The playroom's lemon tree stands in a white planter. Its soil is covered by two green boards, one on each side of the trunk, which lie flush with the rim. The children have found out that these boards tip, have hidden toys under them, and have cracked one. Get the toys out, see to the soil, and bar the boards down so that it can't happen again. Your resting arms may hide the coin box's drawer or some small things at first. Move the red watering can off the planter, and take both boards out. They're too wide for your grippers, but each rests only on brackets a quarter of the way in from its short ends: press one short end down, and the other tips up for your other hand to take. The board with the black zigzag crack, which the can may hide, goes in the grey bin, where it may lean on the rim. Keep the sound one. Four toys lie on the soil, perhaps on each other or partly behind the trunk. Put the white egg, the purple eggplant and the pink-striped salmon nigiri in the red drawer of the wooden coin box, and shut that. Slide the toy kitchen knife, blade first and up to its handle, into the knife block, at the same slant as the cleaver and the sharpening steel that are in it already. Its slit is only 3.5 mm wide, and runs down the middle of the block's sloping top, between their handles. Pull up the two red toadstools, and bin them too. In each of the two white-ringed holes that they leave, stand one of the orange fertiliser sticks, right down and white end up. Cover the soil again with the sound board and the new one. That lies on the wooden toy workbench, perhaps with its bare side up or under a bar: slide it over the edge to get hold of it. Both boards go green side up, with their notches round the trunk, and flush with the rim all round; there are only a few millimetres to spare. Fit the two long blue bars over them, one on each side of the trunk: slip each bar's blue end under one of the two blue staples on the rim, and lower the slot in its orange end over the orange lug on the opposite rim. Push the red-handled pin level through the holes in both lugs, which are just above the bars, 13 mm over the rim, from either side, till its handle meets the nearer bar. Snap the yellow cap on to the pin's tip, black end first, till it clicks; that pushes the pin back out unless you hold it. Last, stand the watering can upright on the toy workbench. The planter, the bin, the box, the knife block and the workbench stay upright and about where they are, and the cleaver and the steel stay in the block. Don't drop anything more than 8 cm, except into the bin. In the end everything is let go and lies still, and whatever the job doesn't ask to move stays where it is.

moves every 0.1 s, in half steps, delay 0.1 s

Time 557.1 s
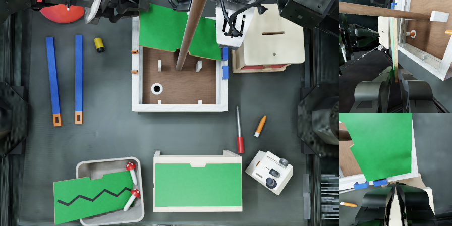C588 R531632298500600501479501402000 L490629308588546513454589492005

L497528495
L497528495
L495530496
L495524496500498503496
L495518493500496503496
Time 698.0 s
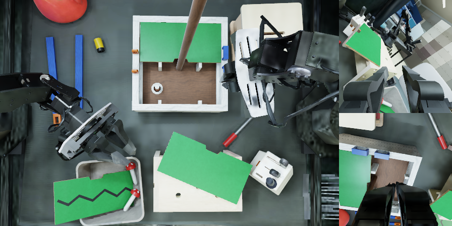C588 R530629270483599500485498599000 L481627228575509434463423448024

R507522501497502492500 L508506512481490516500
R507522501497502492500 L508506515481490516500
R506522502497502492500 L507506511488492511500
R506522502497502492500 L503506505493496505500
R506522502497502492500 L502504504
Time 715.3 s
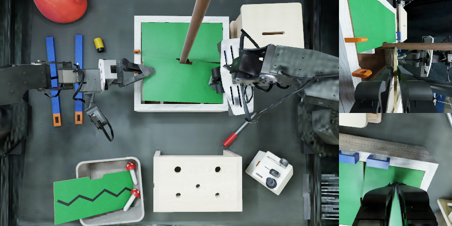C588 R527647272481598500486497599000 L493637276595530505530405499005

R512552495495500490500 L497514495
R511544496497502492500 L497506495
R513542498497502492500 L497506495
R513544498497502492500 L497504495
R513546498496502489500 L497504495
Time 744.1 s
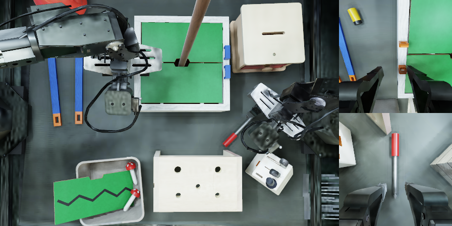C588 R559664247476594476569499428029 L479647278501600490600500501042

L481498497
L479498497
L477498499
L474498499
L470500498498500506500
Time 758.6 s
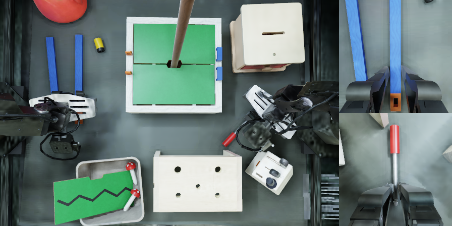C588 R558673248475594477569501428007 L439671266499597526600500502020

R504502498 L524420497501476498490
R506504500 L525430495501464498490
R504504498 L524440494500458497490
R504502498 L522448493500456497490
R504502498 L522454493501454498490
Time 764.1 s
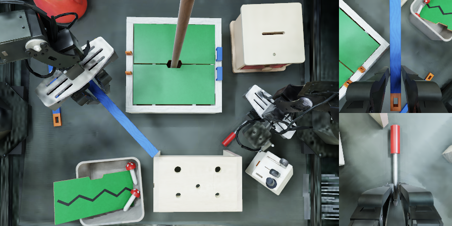C588 R558673248475594477569501428007 L464634261513596477430492429020

R504502498 L518500489500458500490
R504502498 L518500489500458500490
R504502498 L515500492501458498490
R504502498 L513500490501462498490
R504504498 L508498491501476498490
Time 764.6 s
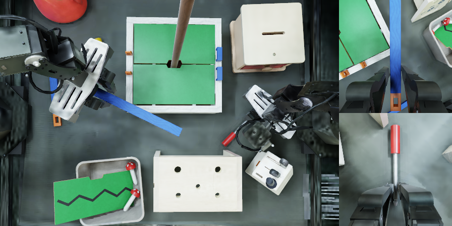C588 R558673248475594477569501428007 L469635260520596482461491408020

R504504498 L508498491501474498490
R504502498 L507498492502464501490
R504502498 L508500491500460500490
R504502498 L508500491500460500490
R504502498 L507500492501464498490
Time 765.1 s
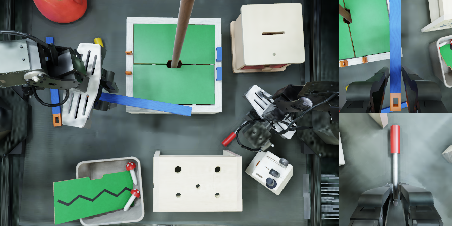C588 R558673248475594477569501428007 L471635260524596488489491401020

R504502498 L505500491503468500490
R504504498 L502498491503482500490
R504502498 L499498492
R504502498 L498498493
R504502498 L498496493
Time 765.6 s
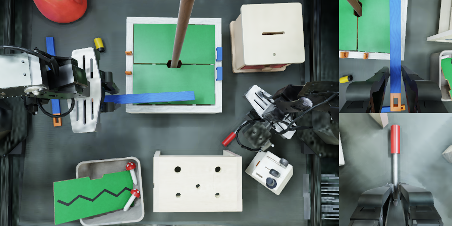C588 R558673248475594477569501428007 L472636260525597493507491401019

R504502498 L497496492
R504502498 L497496492
R504502498 L498496493
R504502498 L498496493
R504502498 L498498493
R504502498 L498498493
R504502498 L497498492
R504502498 L497498492
R504502498 L498496493
R504502498 L513502503500496500490
R504502498 L528508513500488497490
R504502498 L540512521500484497490
R504502498 L542510528501484498490
R504502498 L538512530501488498490
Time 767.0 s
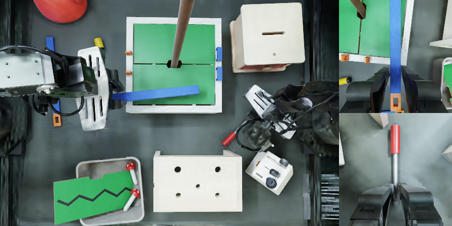C588 R558673248475594477569501428007 L476638262525597495514491401019

R504504498 L533512526501490498490
R504502498 L530510520500492497490
R504502498 L525510516
R504502498 L521508513
R504502498 L519506508
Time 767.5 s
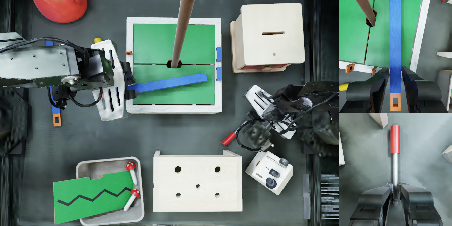C588 R558673248475594477569501428007 L481642267525597497520491402019

R504502498 L516502506
R504502498 L515502505
R504502498 L513502506
R504504498 L515502505
R504502498 L513500506
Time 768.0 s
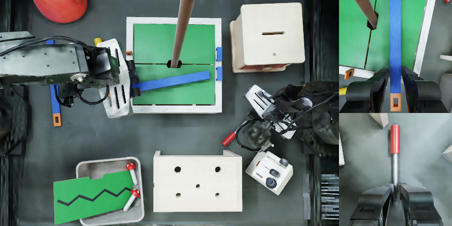C588 R558673248475594477569501428007 L483645268525597497520491402019

R504502498 L513500506
R504502498 L512498505
R504502498 L509496502
R504502498 L507492501
R504502498 L506492500
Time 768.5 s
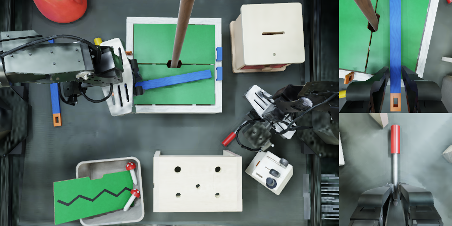C588 R558673248475594477569501428007 L485646269525597497520491402019

R504504498 L506492500
R504502498 L506492500
R504502498 L507492501
R504502498 L506492500
R504502498 L504492501
R504502498 L504494501
R504502498 L504494501
R504502498 L504494501
R504502498 L504494501
R504502498 L504494501
R504502498 L504494501
R504502498 L504494501
R504504498 L504494501
R504504498 L504494501
R504502498 L504494501
R504502498 L503496500
R504502498
R504502498
R504502498
R504502498
R504502498 L502504501
R504502498 L503508503
R504502498 L506512502
R504504498 L504514501
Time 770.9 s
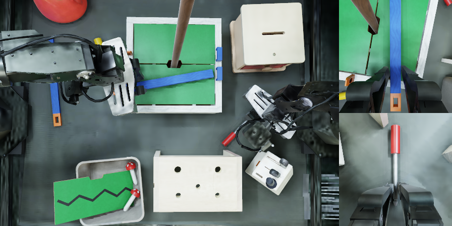C588 R558673248475594477569501428007 L486646269526596497520491402020

R504502498 L507512501
L510508501
R504502498 L511504499
R504502498 L511502499
R504502498 L508502494
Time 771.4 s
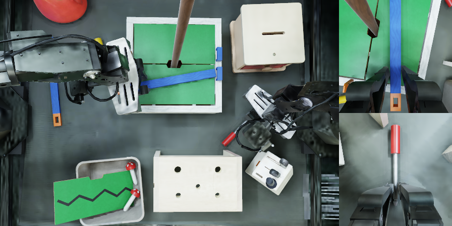C588 R558673248475594477569501428007 L488648270527596497520491402020

L505502491
R504502498 L502502489
R504502498 L500502487
R504502498 L502502489
L505502488
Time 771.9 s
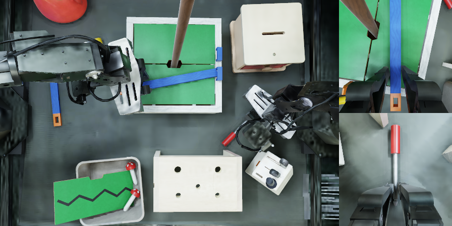C588 R558673248475594477569501428007 L488648269527596497521491403020

R504502498 L507502492500504503490
R504502498 L507502498502506501490
L507500501500508500490
R504502498 L510498503501508498490
R504502498 L510498503501508498490
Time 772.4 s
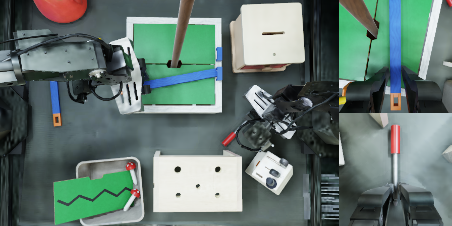C588 R558673248475594477569501428007 L488648270525597496519491402020

R504504498 L512498505500506497490
R504502498 L512498505501508496490
L513498506501508496490
L515498505503506497490
L515498505
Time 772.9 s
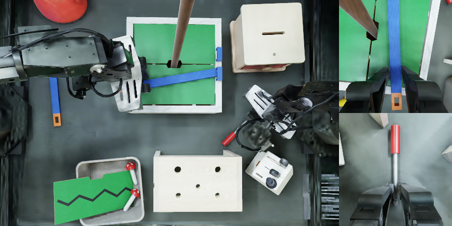C588 R558673248475594477569501428007 L488648270524597494515490402020

R504502498 L513498503
R504502498 L513498503
R504502498 L513498503
L513498503
L513498503
L513498503
R504502498 L513498503
R504502498 L513498503
R504502498 L513498503
R504502498 L513498503
L513498503
L513498503
L513498503
R504504498 L513498503
L513498503
L508498499501500498490
R504502498 L504498498502500501490
L501498496503498503490
L498496493502498504490
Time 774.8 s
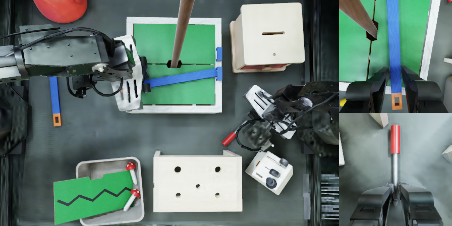C588 R558673248475594477569501428007 L488648270523597494515491401020

R504502498 L498498490
L499498489
L500500487500498500490
L500500484
L500500487
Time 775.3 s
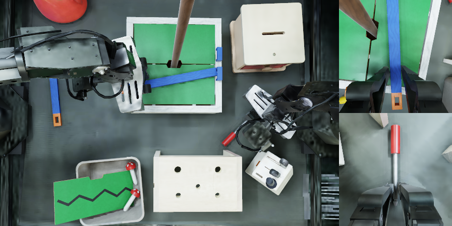C588 R558673248475594477569501428007 L488648270522597495517491402020

L500500487
L501500490
L502500494
L505500497502504501490
L506500500
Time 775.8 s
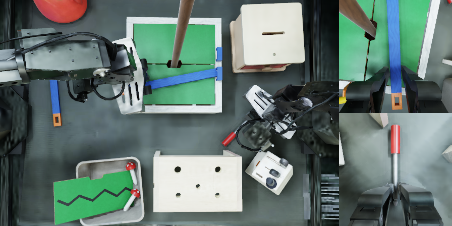C588 R558673248475594477569501428007 L488648269522598495517491402020

R504502498 L509500502500506500490
L510498503
L513498503
L515498505501506498490
L515496505501506496490
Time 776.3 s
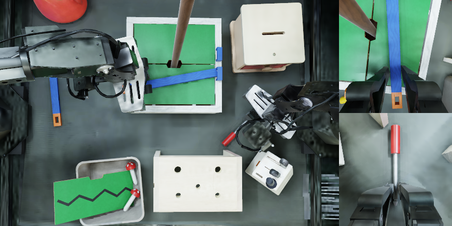C588 R558673248475594477569501428007 L488648270519598494516491402020

L516496503502504494490
L516496503502502494490
L516498500502502494490
L517496502502502494490
L516496500502502494490
L516498503502502494490
L516496500502502494490
L516496503502502494490
L517496502502502494490
L517496502502502494490
R504502498 L516496503502502494490
L516496503502502494490
L517496502502502494490
L509496502
L503496500501502496490
L497498500501500498490
L494496500
L492496501
L492494501
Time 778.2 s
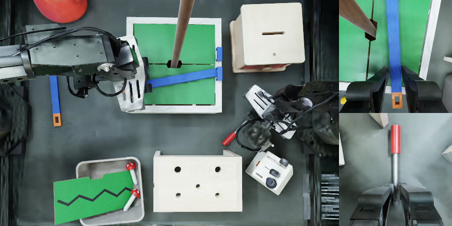C588 R558673248475594477569501428007 L488648270519598494514491401020

L489496498
L487494500501498498490
L487494500
L487494500501498498490
L490492499501496498490
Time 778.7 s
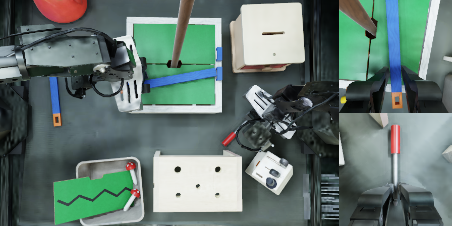C588 R558673248475594477569501428007 L487648270520598494515491401020

L490494499503496497490
L490494499
L491496498
L490496497
L493496496
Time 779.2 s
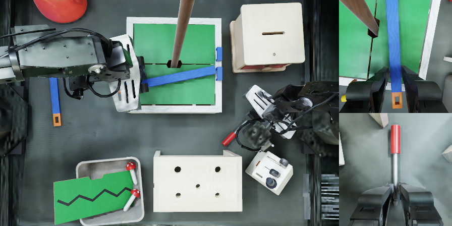C588 R558673248475594477569501428007 L487647270522597495516492402020

L493498496
L493498496
L493498496
L494498498
L493498496
L494498495
L493498496
L494498498
L493498496
L493498496
L488498495500498497490
L485498493501498496490
L488498495502498494490
L491500495
R504502498 L494504495501500496490
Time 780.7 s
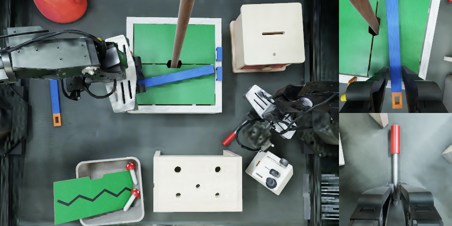C588 R558673248475594477569501427007 L486647270524597496517492402020

L494506495
L495508496
L500508497
L500512497
L495512496
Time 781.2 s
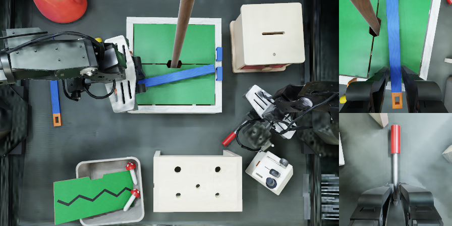C588 R558673248475594477569501427007 L486647270527596497517492402020

L497512495
L495512496
L495510496
L494510495
L494510495
L494510495
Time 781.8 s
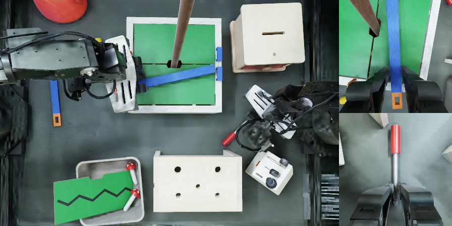C588 R558673248475594477569501427007 L486647270527596497517492402020

L494510495
L494510495
L495508496
L494510498
L494508498
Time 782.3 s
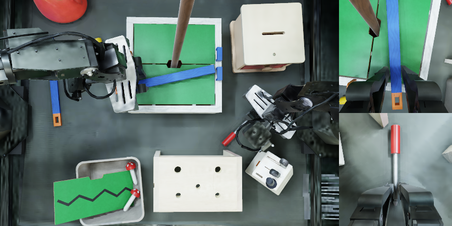C588 R558673248475594477569501427007 L486648270527596497517492402020

L494508498
L495506496
L494506498
L494506498
L494506498
L494506498
L495506496
L495506496
L496506499
L497504497
L497504497
L496504499
L497504497
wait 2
L497502497
L497504497
L497502497
hold
L498502496
L498504499
L497502497
L498502496
L500502494499504502490
L500500494
L501502496499504502490
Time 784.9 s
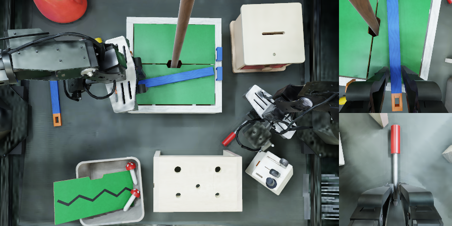C588 R558673248475594477569501427007 L486648270527596497516492402020

L500500494497504503490
L500500494
L502500494
L501500496
L501500496
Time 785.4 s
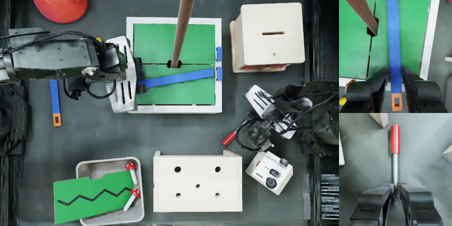C588 R558673248475594477569501427007 L486648270526596496515492401020

L501500496
L501500496
L503500497
L501500496
L501502496
L501500496
L501502496
L501502496
L501500496
L501502496
L502500494497502500490
L504500493
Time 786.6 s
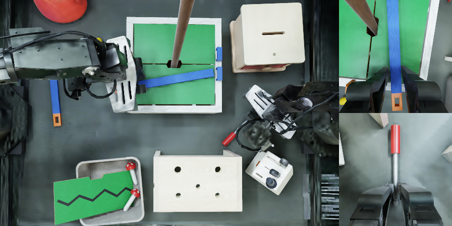C588 R558673248475594477569501427007 L486648270526597495514492401020

L507500492496502502490
L509500492
L511500493
L511498493
L512498492
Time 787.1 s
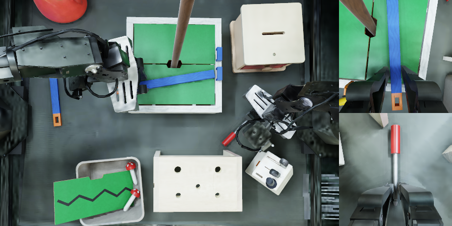C588 R558673248475594477569501427007 L487648270524597494514490402019

L512500492
L512500495
L514498493
L514498493500504497490
L515498497
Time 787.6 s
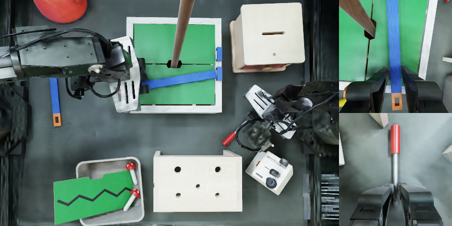C588 R558673248475594477569501427007 L488648269524597493514490401019

L516498500498504499490
L517498502498506499490
L516498503501506498490
L516498503501506498490
L511498502
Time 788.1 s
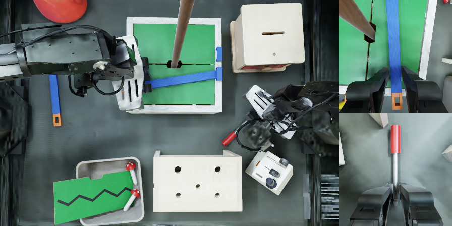C588 R558673248475594477569501427007 L489648270524597492512489401019

L510498501
L510498501
L509498502
L507498501
L508498499
L508498499
L508498499
L508498499
L507498501
L508498499
L508498499
L509498502
L510498503507502498490
L512496505513502500490
L512494508515502505490
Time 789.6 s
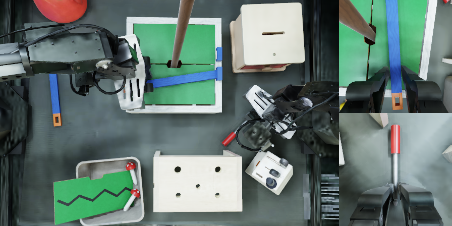C588 R558673248475594477569501427007 L490648270523597493511490401019

L512490510513502509490
L510482513509502511490
L508472518507504514490
L508468518505504512490
L508468518505502510490
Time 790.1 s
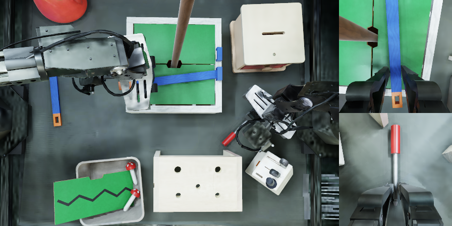C588 R558673248475594477569501427007 L491647272513599498509497400020

L510472519505502504490
L510476519503504503490
L510480516
L508482518503502497490
L510484519502502494490
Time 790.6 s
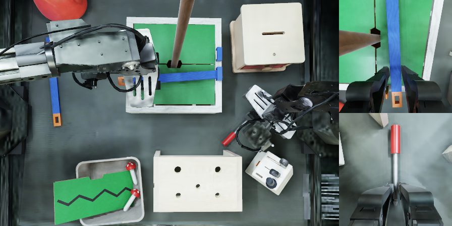C588 R558673248475594477569501427007 L491645273506600499506498400020

L510486519502504494490
L510486519502504494490
L510484516504502493490
L510484516501502493490
L508484518501502493490
